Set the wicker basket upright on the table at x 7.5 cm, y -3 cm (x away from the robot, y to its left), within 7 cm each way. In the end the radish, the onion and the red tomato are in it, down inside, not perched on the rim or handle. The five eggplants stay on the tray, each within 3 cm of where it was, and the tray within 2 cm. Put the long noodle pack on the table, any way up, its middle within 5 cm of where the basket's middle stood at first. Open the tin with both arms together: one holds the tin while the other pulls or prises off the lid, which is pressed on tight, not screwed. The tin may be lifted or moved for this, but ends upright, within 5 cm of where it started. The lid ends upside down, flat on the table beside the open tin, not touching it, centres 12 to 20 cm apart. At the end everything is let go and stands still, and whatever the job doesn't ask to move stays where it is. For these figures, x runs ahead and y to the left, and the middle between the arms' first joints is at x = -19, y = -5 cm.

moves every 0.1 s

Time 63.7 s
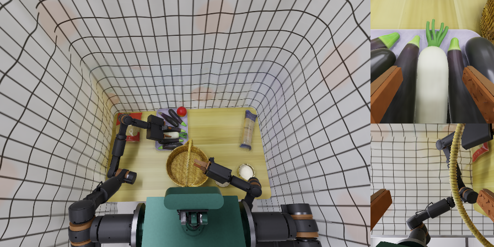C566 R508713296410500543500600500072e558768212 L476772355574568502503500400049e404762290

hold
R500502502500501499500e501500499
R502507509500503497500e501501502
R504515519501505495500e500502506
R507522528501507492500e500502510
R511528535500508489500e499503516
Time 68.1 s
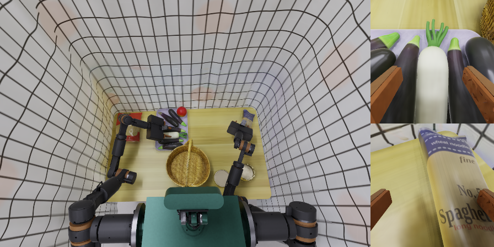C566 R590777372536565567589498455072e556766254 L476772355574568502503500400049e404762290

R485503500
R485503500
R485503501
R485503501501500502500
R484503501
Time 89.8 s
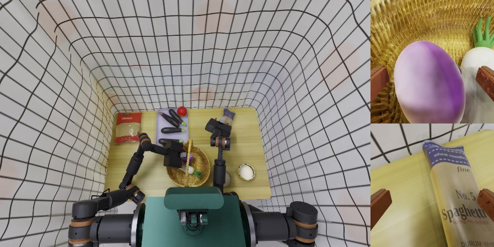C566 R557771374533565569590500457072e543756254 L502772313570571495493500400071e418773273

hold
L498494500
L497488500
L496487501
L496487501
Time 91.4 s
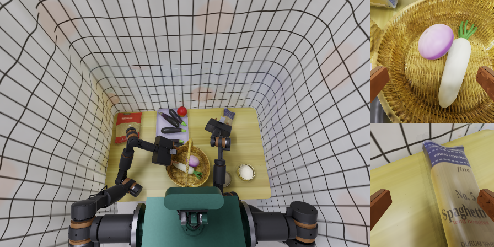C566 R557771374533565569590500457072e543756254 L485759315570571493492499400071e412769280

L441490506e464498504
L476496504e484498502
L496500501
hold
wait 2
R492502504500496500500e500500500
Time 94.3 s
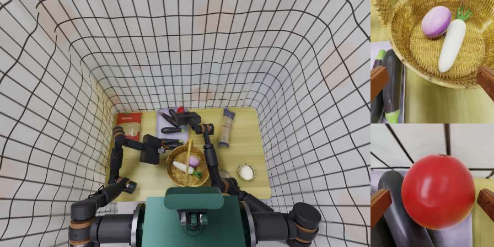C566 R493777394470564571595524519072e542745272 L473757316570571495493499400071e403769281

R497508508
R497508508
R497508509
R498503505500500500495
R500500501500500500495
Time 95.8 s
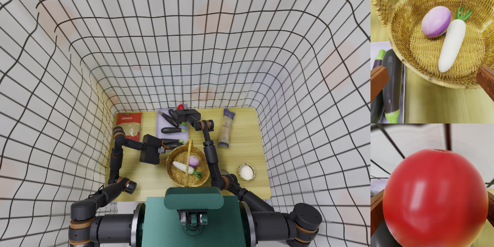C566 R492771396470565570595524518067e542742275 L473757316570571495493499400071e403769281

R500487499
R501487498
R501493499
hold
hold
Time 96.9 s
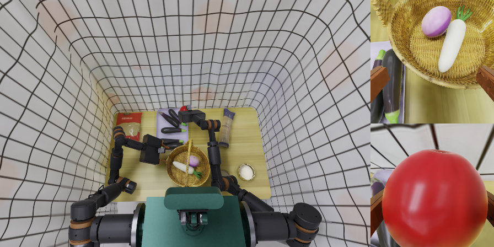C566 R499767390465569563594525524067e543744273 L473757316570571495493499400071e403769281

R522498473495489502500e507513493
R522492468497486502500e508515491
R521489462500482502500e509516491
R520484457503480502500e509516489
R518481451505478502500e509516488
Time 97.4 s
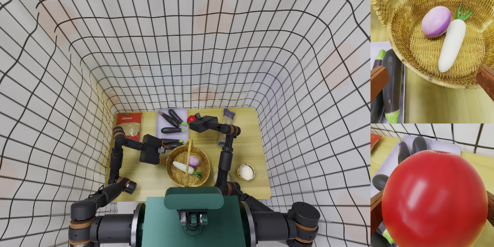C566 R509761368443568546579528555067e547752269 L473757316570571495493499400071e403769281

R516478447509476502500e510516488
R516477445512476501500e509515487
R515479444513477500500e509514487
R513482446513479499500e508512488
R512486451513481499500e507510489
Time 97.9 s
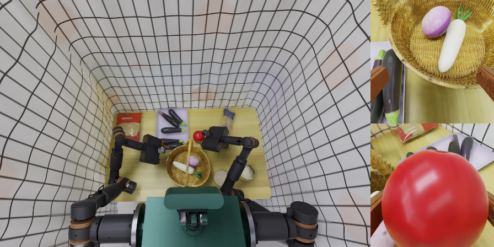C566 R517749338425559531545511589067e552760262 L473757316570571495493499400071e403769281

R509489458511484499500e506508491
R507494468508488498500e505506494
R505497483505494499500e503504496
R502499495e501501498
hold
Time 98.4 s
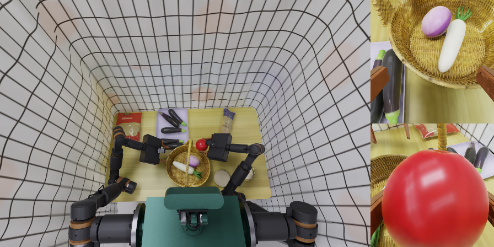C566 R520747326422557526532501595067e553762259 L473757316570571495493499400071e403769281

hold
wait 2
R488503491500494499500e497499498
R461511467500478498500e491497491
R438517440500464498500e485495484
R434517425499458499500e482493481
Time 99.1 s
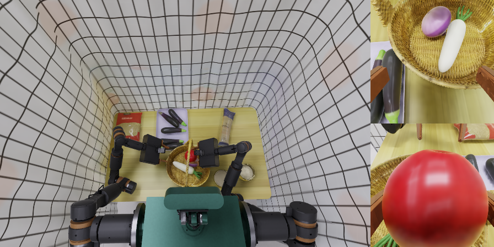C566 R505751312419559501501499600067e550761256 L473757316570571495493499400071e403769281

R447513427499461500500e483493483
R468507450500475500500e489495488
R488502481500491500500e496498496
R498500497
hold
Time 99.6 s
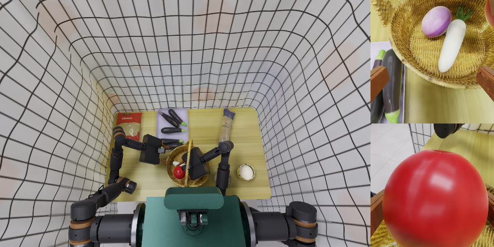C566 R489754290425559470462499593067e545759250 L473757316570571495493499400071e403769281

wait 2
R500506500
R500512500
R500508500
R500508500
R500512500
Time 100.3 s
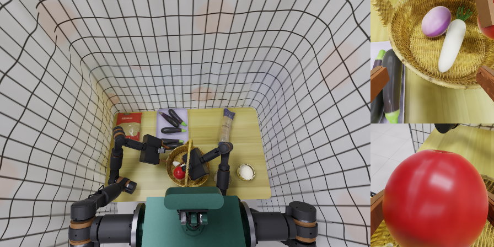C566 R490759291425559470462499593067e547761249 L473757316570571495493499400071e403769281

R501514500
R500514500
R500514500
R501514499
R501514499
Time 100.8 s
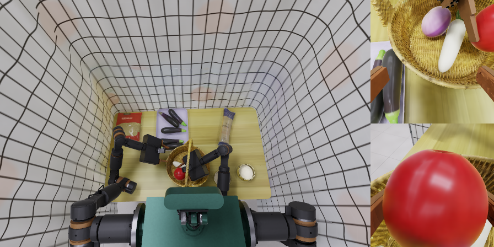C566 R490767291425559470462499593067e549764246 L473757316570571495493499400071e403769281

R500514500
R500514500
R500514500
R500514500
R500514499
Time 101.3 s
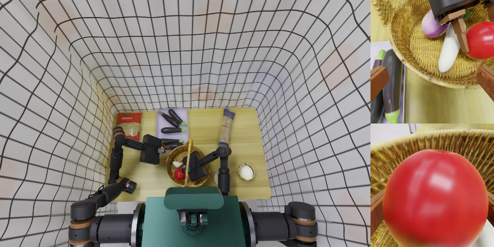C566 R490774291425559470462499593067e552766244 L473757316570571495493499400071e403769281

R500508499500500500514
R501501500500500500505
R501500500
hold
R501495500
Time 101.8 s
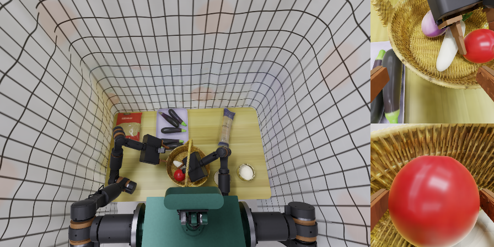C566 R490776291425559470462500593071e552766243 L473757316570571495493499400071e403769281

R502490501
R503489502
R502488502
R502489501
R503489501
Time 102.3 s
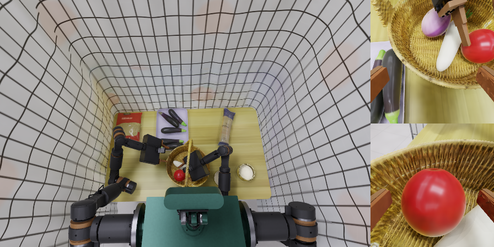C566 R491770291425559469462499592071e551765246 L473757316570571495493499400071e403769281

R503488502
R502489502
R502489501
R503488501
R503488502
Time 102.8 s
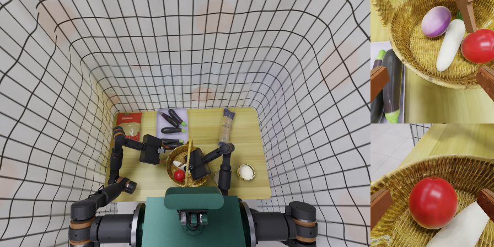C566 R493763292425559469462500592071e550763249 L473757316570571495493499400071e403769281

R502489502
R501494501
hold
hold
hold
R513498511500503500500e505501508
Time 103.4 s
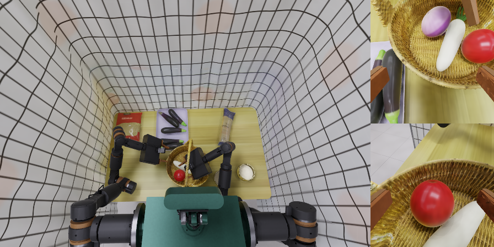C566 R494761293425559470463499593071e550762251 L473757316570571495493499400071e403769281

R540492535499510500500e515502526
R559486550500515500500e522502539
R549487540501512500500e518500532
R521494517501505500500e508499514
R504498503
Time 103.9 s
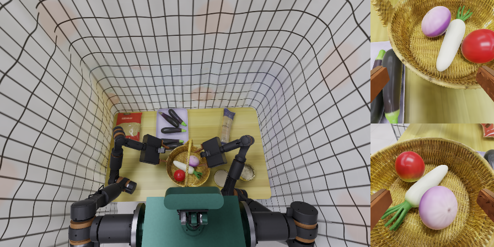C566 R513756309421559483479499598071e556763263 L473757316570571495493499400071e403769281

hold
hold
hold
hold
hold
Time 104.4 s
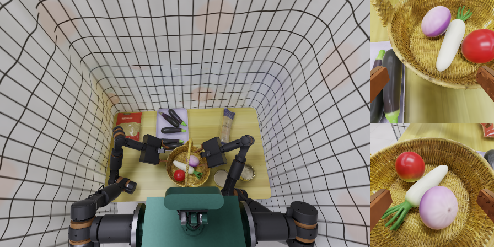C566 R513756309421559483479499598071e556763263 L473757316570571495493499400071e403769281

hold
hold
hold
hold
hold
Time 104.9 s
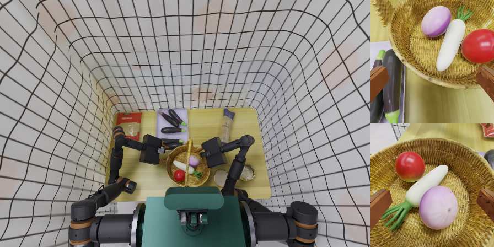C566 R513756309421559483479499598071e556763263 L473757316570571495493499400071e403769281

hold
hold
hold
hold
hold
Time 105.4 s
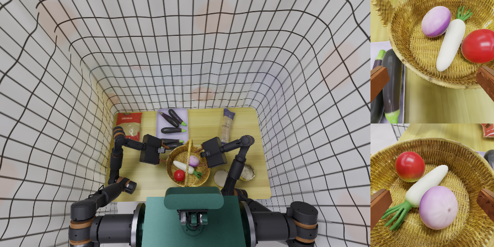C566 R513756309421559483479499598071e556763263 L473757316570571495493499400071e403769281

done
